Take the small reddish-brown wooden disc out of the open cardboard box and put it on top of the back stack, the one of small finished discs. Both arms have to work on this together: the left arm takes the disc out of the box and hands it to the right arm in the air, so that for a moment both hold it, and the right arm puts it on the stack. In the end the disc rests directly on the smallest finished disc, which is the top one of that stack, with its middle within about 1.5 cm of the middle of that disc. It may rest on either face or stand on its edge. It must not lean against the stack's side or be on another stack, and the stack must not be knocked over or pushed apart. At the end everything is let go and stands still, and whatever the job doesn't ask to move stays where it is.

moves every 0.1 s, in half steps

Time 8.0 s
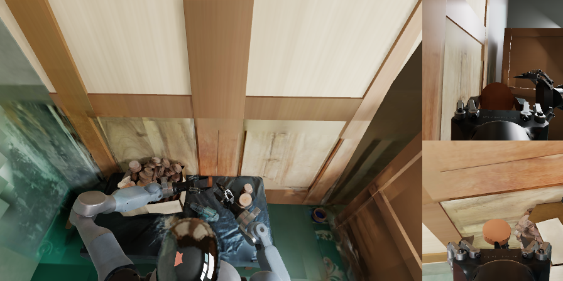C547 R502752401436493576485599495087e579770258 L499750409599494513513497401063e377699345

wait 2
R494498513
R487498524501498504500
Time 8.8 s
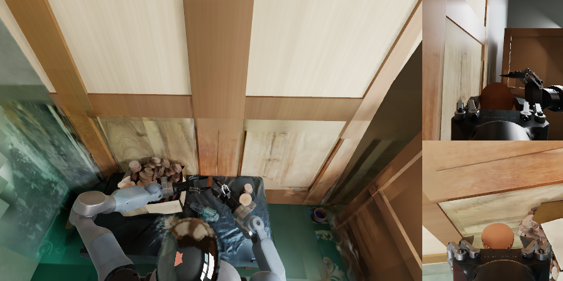C547 R497751408434491575482598495087e575773266 L499750409599494513513497401063e377699345

R488500515
R491502510
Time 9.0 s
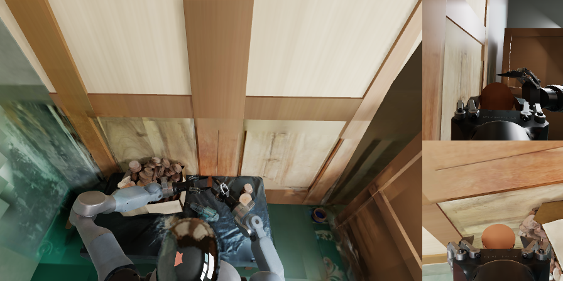C547 R496751409434491575482598495087e575774268 L499750409599494513513497401063e377699345

R495504505e506498508
R498502501e509496505
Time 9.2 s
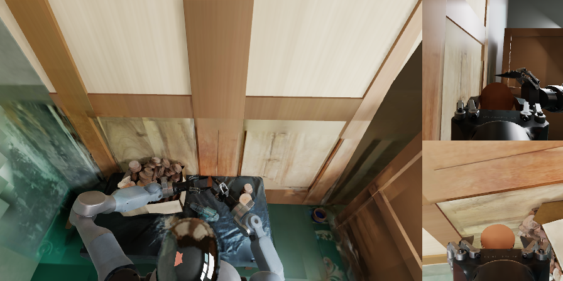C547 R496751410434491575482598495087e575773269 L499750409599494513513497401063e377699345

hold
hold
